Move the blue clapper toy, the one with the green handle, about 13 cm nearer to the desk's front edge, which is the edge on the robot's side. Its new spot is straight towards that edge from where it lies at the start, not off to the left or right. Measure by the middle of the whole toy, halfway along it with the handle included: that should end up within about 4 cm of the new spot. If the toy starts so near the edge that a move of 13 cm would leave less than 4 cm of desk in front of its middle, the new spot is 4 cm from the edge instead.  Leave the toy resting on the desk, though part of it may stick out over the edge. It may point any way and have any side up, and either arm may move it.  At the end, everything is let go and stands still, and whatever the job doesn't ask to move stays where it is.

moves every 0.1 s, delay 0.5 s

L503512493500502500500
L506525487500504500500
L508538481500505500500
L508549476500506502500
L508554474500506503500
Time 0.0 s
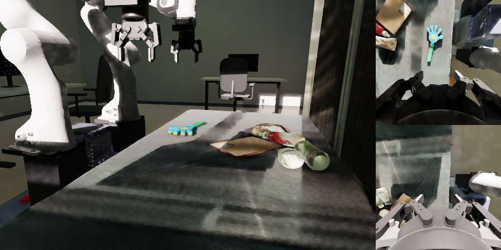C513 R463499443498600501404498528085e351414477 L499499565500600502403499526085e385415596

L506544478500505503500
L506543478499505503500
L507543478499505503500
L507547477499505502500
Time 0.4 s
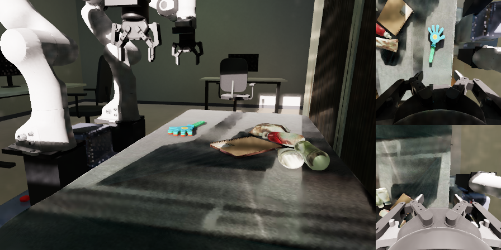C513 R463499443498600501404498528085e351414477 L501503563502600501404502528085e387414596

L504540480499504503500
L503544481499504503500
L504546481499505503500
L505550480498505502500
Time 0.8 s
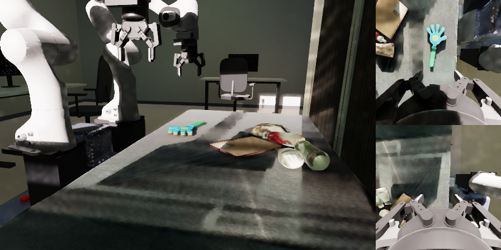C513 R463499443498600501404498528085e351414477 L503516557502600502406501533085e397410594

L503543483499505502500
L502546484499505503500
L502548485499505503500
L502550486499505502500
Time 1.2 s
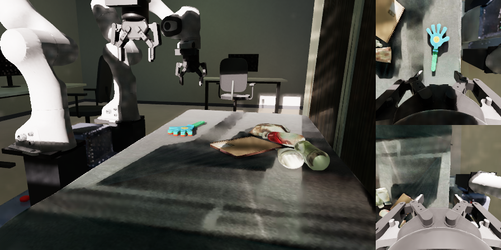C513 R463499443498600501404498528085e351414477 L505526553502600502407501536085e407407590

L501544488499505502500
L500542490499505502500
L499537492499505502500
L500532493499504502500
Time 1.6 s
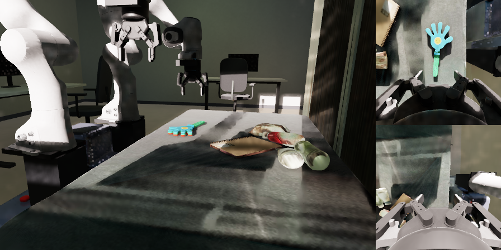C513 R463499443498600501404498528085e351414477 L507537549502600501408501540085e418406586

L500528493500504502500
L500524493500503502500
L501519493500503501500
L501517494500503501500
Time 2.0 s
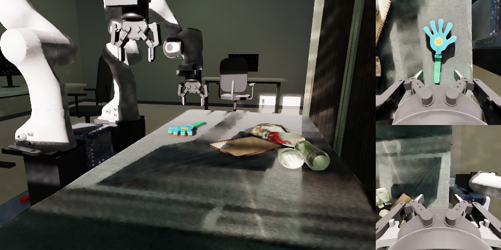C513 R463499443498600501404498528085e351414477 L508549547502600501410501543085e429407581

L501516495500504501500
L501517495500504501500
L501518496500504501500
L501518496500504501500
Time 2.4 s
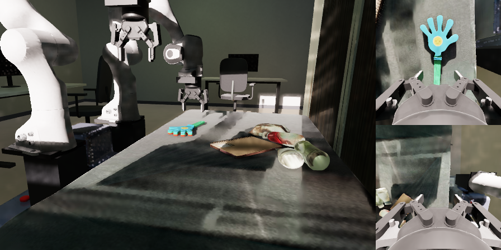C513 R463499443498600501404498528085e351414477 L507555546501600500411501545085e436408579

L501515496500503501500
L502512496
L502509496
L502508496
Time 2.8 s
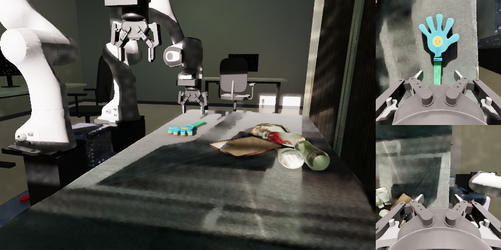C513 R463499443498600501404498528085e351414477 L507558546501600500411501547085e439409578

L501508497
L501508497
L501507497
L501506497
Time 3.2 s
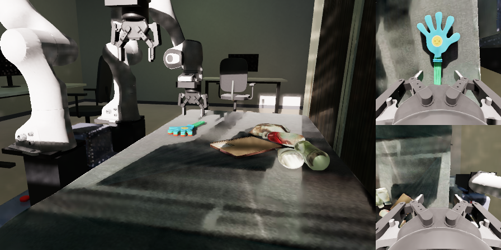C513 R463499443498600501404498528085e351414477 L507560546501600500412501547085e441409577

L501503498
hold
hold
L500498501
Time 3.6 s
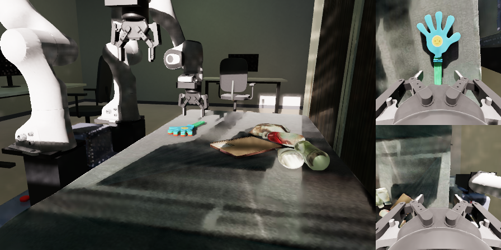C513 R463499443498600501404498528085e351414477 L507560545501600500412501548085e442410576

L499498501
L499498501
L499498501
L499498501
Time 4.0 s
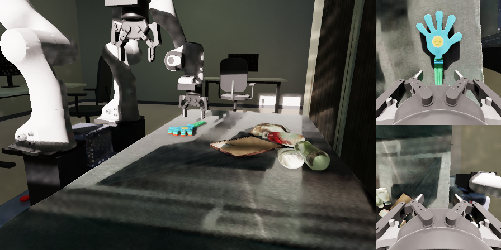C513 R463499443498600501404498528085e351414477 L508562545500600500413500549085e444410575

L499498501
L499498501
L499498501
L499498501
L499498501
L499498501
L499498501
L499498501
L499498501
L499505501
L499510501
L499515501
L499518501
L500520500
L501519500
L502520500
L502520500
L503521500
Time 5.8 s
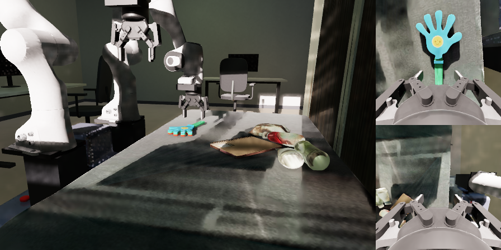C513 R463499443498600501404498528085e351414477 L507562545501600500413501550085e444410575

L503520500
L503518500
L504515500
L504513500
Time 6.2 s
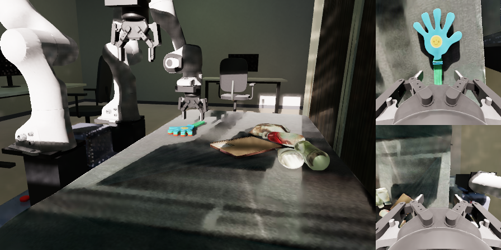C513 R463499443498600501404498528085e351414477 L507565545501600499414502550085e446411575

L505512499
L505511499
L505511499
L504509498
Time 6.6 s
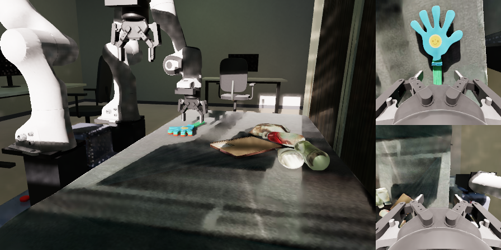C513 R463499443498600501404498528085e351414477 L506567545501600499414501551085e448412574

L503506498
L501502498
hold
L499497500
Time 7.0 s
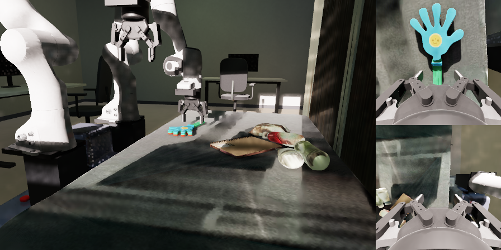C513 R463499443498600501404498528085e351414477 L507568545501600500413501550085e450413573

L499496501
L499496501
L499496501
L499496501
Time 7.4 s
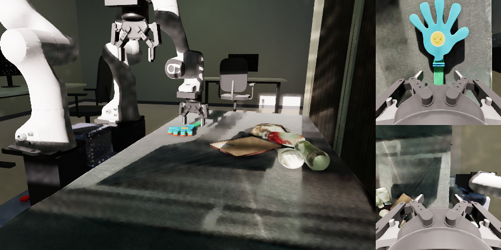C513 R463499443498600501404498528085e351414477 L508571545500600500413500549085e453414572

L499496501
L499496501
L499496501
L499496501
L498497501
L497498502
L496499502
L497500502
L498500501
hold
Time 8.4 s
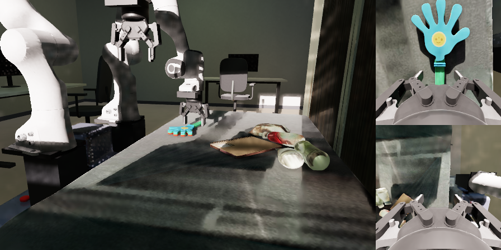C513 R463499443498600501404498528085e351414477 L508570544501600500413501549085e453414572

hold
hold
L500500500500500500460
L500500500500500500460
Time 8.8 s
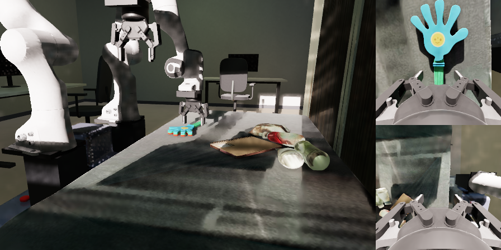C513 R463499443498600501404498528085e351414477 L508570545501600500413501549085e452414572

L500500500500500500460
L500500500500500500460
L500500500500500500460
L500500500500500500460
L500500500500500500470
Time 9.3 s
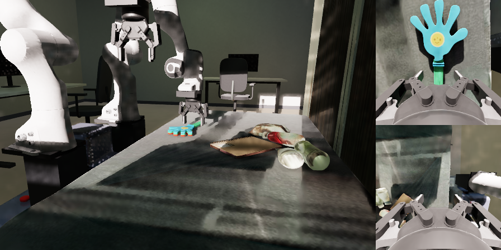C513 R463499443498600501404498528085e351414477 L507570545501600500413501549077e452414572

L500501500500500501475
L500501500500500501475
L500501500500500501475
hold
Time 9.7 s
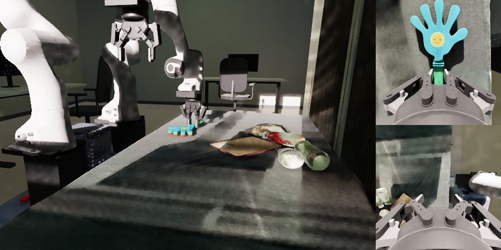C513 R463499443498600501404498528085e351414477 L508570545501600500413501549028e452414572

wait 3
L497489501
L494478502
L482472505
L470468508
L460470511
L453482514
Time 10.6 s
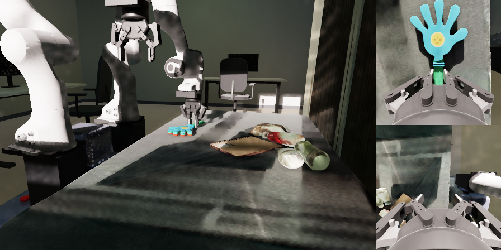C513 R463499443498600501404498528085e351414477 L507570545500600500413500549025e451413573

L454493514
L459501512
L467505508
L480504502498500497490
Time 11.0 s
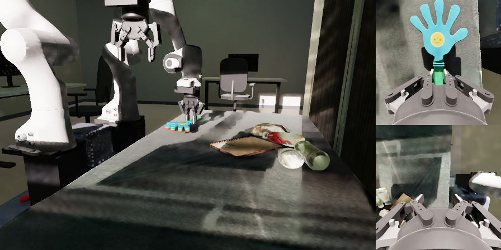C513 R463499443498600501404498528085e351414477 L505565545498600501413498549025e446411575

L487507499498500496490
L492508497498500496490
L494510496498500497490
L495511497498500497490
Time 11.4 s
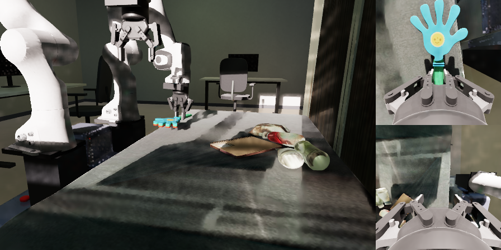C513 R463499443498600501404498528085e351414477 L490562551497600502413497549025e433407579

L496513496
L497513496
L497515495
L498516495
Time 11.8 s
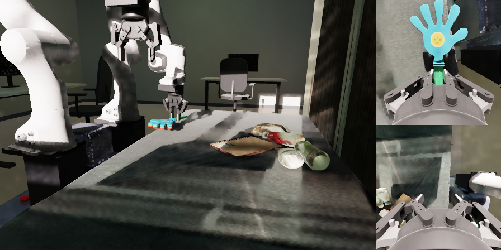C513 R463499443498600501404498528085e351414477 L486564552498600502413497549025e432407579

L499516495
L500514495
L501512495
L502509495
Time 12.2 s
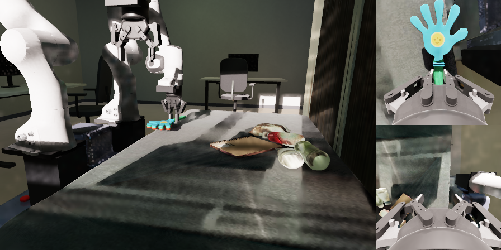C513 R463499443498600501404498528085e351414477 L484565553499600501413499550025e432407579

L503508495
L503507495
L503507495
L503507497
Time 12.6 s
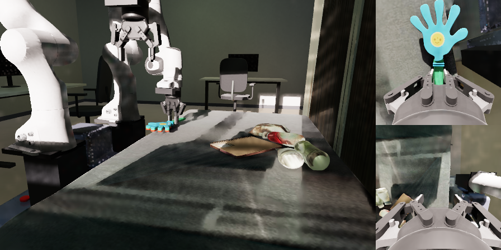C513 R463499443498600501404498528085e351414477 L483567553499600501413499550025e436408578

L502506498
L502504499
L503501499
L503499500
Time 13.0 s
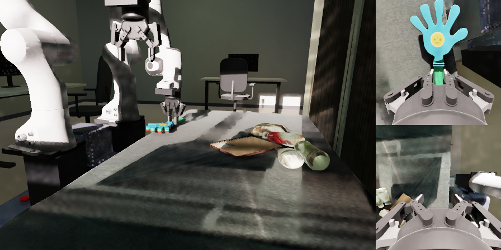C513 R463499443498600501404498528085e351414477 L483568552500600500413500550025e437408577

L503499500
L501499501
hold
hold
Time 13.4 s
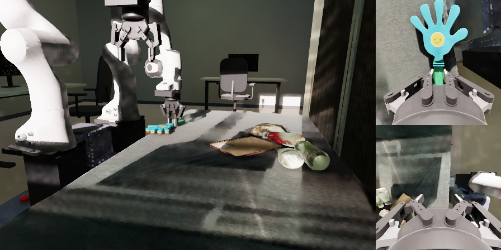C513 R463499443498600501404498528085e351414477 L483570552500600500413500550025e440409576

hold
hold
hold
hold
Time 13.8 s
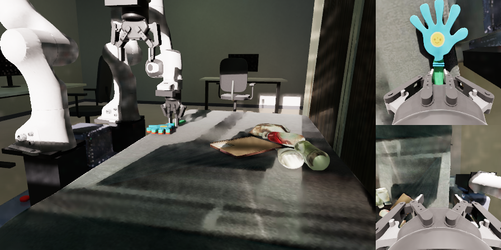C513 R463499443498600501404498528085e351414477 L484570551501600500413501549025e440409576

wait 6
L499499501500500501540
L499499501500500501540
L500497501500500500540
L500495500500500500540
L503484498500500500540
L505473497500500500528
L509452494500500499516
L511435491
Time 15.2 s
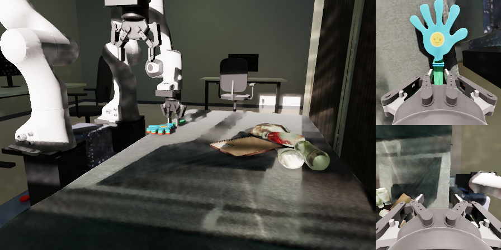C513 R463499443498600501404498528085e351414477 L484570552500600500413500549040e440409576

L508429491498500497500
L504430492498501496500
L498450493497501497500
L495471493497501498500
